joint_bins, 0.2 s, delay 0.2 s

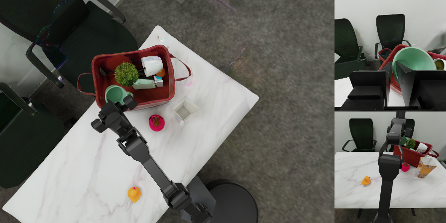R joints -32 131 132 -29 -1 1, 551 -340 277, 76 -46 -45, -53 -85 -3, 6. Camera 276 -297 1126, 4 -11 -99, -94 -34 0

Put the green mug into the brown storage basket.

127 138 123 141 126 135 0
